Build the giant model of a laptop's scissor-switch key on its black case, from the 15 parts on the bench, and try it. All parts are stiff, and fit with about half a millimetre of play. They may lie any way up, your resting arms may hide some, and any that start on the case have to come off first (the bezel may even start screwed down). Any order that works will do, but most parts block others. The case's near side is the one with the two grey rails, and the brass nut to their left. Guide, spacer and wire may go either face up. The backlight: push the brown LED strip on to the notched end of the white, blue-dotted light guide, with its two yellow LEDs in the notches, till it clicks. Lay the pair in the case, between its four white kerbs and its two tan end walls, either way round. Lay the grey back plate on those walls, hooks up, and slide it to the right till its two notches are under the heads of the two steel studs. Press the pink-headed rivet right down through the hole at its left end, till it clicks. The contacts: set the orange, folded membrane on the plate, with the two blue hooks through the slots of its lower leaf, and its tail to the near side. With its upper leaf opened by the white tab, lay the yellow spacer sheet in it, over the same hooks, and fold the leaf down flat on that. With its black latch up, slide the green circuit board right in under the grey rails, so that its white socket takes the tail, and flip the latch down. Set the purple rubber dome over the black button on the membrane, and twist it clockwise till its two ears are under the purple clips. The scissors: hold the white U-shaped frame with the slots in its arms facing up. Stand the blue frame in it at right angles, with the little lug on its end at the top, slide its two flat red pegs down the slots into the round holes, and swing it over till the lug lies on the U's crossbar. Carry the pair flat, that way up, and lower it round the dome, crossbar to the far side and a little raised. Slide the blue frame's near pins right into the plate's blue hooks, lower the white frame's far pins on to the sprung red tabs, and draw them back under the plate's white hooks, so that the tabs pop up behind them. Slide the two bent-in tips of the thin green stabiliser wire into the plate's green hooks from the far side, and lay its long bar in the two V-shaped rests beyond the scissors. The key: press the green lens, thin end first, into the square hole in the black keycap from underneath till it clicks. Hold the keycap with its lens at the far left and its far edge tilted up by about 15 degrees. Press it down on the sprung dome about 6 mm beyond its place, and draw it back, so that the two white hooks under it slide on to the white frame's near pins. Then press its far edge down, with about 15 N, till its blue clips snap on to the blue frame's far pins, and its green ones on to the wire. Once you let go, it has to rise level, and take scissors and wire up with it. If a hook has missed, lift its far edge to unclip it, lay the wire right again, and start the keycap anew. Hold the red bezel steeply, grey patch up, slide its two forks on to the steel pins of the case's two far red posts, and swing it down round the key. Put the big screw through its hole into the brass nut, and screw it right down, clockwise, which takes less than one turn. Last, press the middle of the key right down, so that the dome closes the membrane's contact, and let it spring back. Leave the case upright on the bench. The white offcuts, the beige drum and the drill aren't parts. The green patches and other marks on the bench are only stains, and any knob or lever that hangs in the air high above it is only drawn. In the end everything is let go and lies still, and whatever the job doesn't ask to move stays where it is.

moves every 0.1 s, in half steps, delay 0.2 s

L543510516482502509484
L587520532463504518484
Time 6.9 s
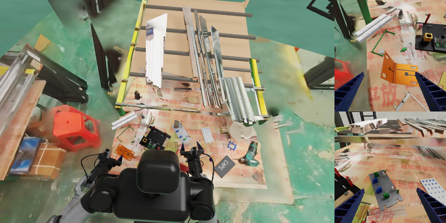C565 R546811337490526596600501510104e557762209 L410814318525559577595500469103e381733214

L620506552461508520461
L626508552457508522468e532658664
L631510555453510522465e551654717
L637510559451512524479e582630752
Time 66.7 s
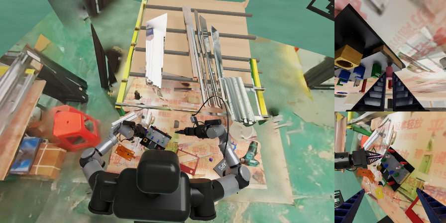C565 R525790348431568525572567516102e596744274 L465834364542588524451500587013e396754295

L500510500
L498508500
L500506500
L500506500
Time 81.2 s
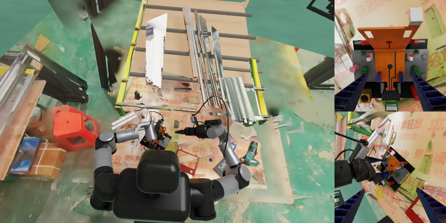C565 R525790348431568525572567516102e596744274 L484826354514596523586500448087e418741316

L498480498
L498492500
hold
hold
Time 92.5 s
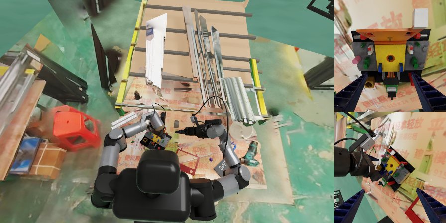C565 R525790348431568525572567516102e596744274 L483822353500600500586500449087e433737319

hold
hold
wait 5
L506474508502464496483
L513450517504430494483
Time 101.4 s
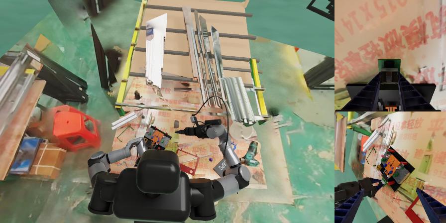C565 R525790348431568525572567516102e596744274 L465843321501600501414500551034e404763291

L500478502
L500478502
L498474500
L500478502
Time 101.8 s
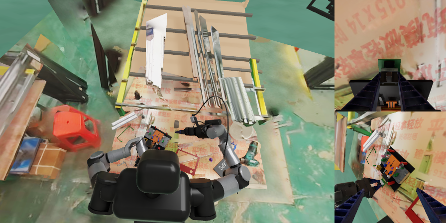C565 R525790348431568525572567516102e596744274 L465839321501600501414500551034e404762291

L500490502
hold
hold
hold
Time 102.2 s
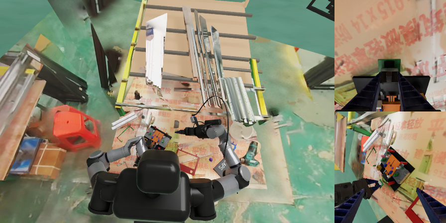C565 R525790348431568525572567516102e596744274 L465836321501600501414500551034e404761293

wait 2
L509460520496500502490
L520420541494500504490
L533454564498500502490
L533510558496500502490
L517546529e531492524
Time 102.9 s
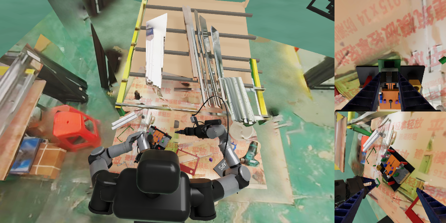C565 R525790348431568525572567516102e596744274 L468827326499600498414500551034e407759298

L504556508e512500507
L494538498
L498512498
hold
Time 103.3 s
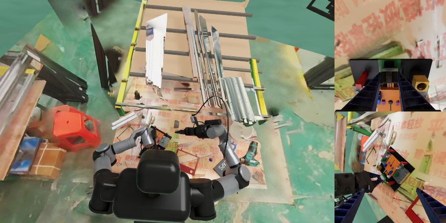C565 R525790348431568525572567516102e596744274 L471835331499600496414501551034e413758302

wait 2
L502508502502500500490
L502514504504500500490
L502514504
L502510504498500502490
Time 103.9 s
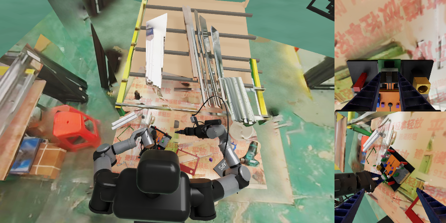C565 R525790348431568525572567516102e596744274 L471836332498600498414500551034e413758302

L504506506
L506504508
L506502508
L504502508
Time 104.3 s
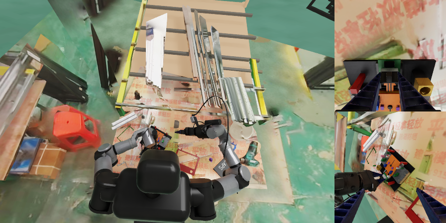C565 R525790348431568525572567516102e596744274 L472838333498600497414499551034e415758302

L504502508
L504502508
L504502506
L504502506
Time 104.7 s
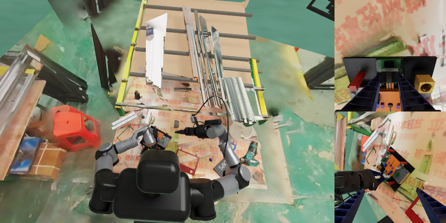C565 R525790348431568525572567516102e596744274 L473838334498600497414500551034e416758303

L504502506
L504502508
L504502506
L504502506
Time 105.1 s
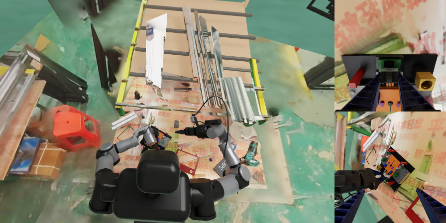C565 R525790348431568525572567516102e596744274 L473838336497600497414499551034e418758303

L504502506502500498490
L504502508
L504502506e500494506
L504502506
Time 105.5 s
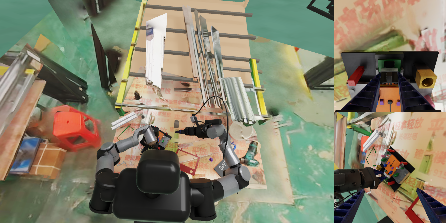C565 R525790348431568525572567516102e596744274 L474838337498600497414500551034e418757304

L504502506
L502502506
L502502504
hold
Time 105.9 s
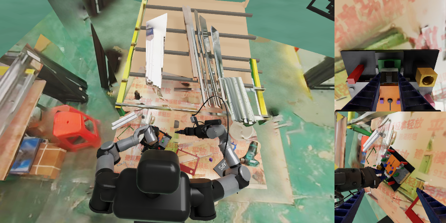C565 R525790348431568525572567516102e596744274 L475838338498600497414500551034e419757305

hold
hold
L500502502502500500514
L500502502502500500513
L500500500500500500509
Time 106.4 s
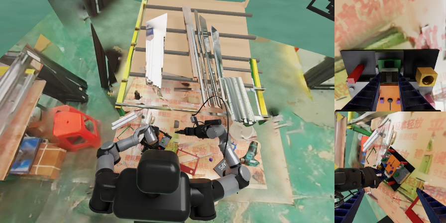C565 R525790348431568525572567516102e596744274 L475838338498600498414500551035e419757305

hold
L500490500
L500478500
L502470502
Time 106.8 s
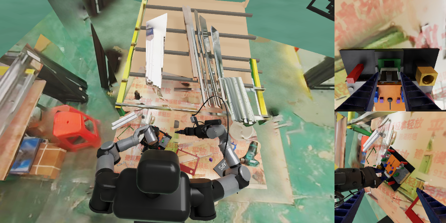C565 R525790348431568525572567516102e596744274 L475837338498600498414499551045e419756305

L502472500
L500472500
L500470502
L502470502
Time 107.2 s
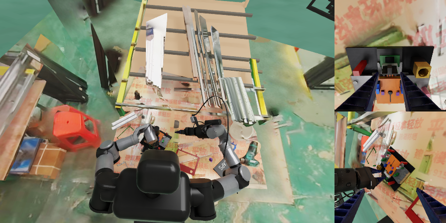C565 R525790348431568525572567516102e596744274 L475832338498600498414499551045e418755306

L502470502
L500470502
L500470502e491474518
L500470502e491470520
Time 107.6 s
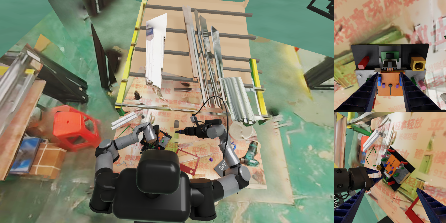C565 R525790348431568525572567516102e596744274 L475826338498600498414499551045e417752308

L500482504
L500494500
hold
hold
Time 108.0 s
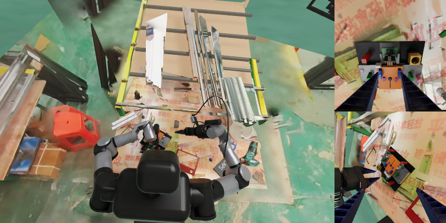C565 R525790348431568525572567516102e596744274 L475822339498600498414499551045e416749310

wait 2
L481530469502500498460
L465560440504500496460
L476564455500502498470
L500546490500502498489
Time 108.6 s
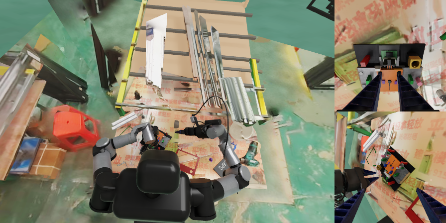C565 R525790348431568525572567516102e596744274 L473825335499600500414499550021e413751308

L511522519
L511508521
L515500527
L515500527
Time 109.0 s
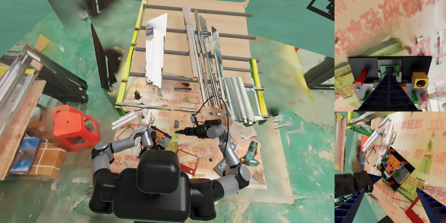C565 R525790348431568525572567516102e596744274 L472833333500600500414500551000e411754304

L515500525
L515500523
L511500517
L506500510
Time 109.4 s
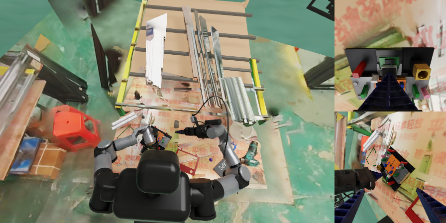C565 R525790348431568525572567516102e596744274 L475834339500600500414500551000e415754307

L504500506
L506500506
L506500504
L504498504
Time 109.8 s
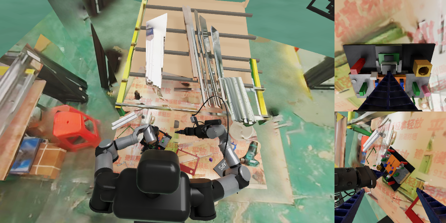C565 R525790348431568525572567516102e596744274 L476834340500600500414500551000e417753307

L502478500
L500460496
L500430498
L502408500
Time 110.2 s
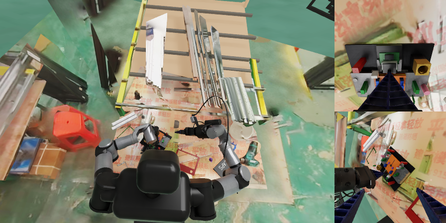C565 R525790348431568525572567516102e596744274 L475831339500600500414500551000e416752308

L506438506
L504480506
hold
hold
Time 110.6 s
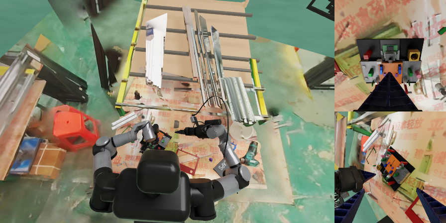C565 R525790348431568525572567516102e597744273 L476818339500600500414500551000e413748310

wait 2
R545524476485506489486 L465474510489482479540
R589546450467512480486 L429446521478466459540
R609556441461514476467 L406434535474458455540
R607554441461514476474 L414434530470460454540
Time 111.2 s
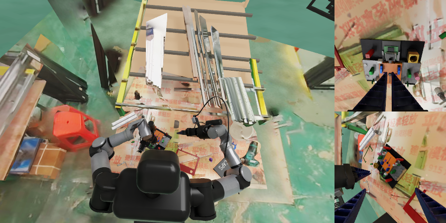C565 R531793345435573522576565509093e598742273 L471815340511599494411512544020e408747308

R607554441463516474468 L412436534466460456540
R605554441463518472480 L410436534462462458540
R607556441465518470476 L408438534458464460529
R607554443467518470485 L408438534456464462515
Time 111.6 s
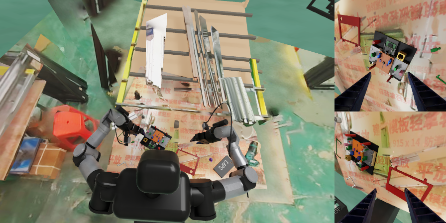C565 R553805333452587506586549484052e602736271 L454800345546586479414549512081e391742301

R607552441470518468492 L447464523473478479504
R607552441472520469500 L485490511492492494500e496476510
R607552441472520467500 Le490480502
R607552439472520465500 L494506500
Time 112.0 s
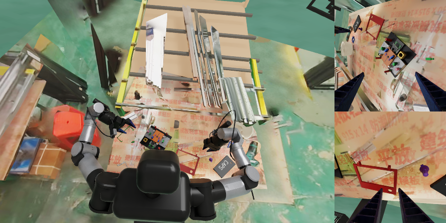C565 R578817319474596487590519461032e603734271 L441790350568567471427567484102e390737304

R560530465485512481500
R517510489496504496500
hold
hold
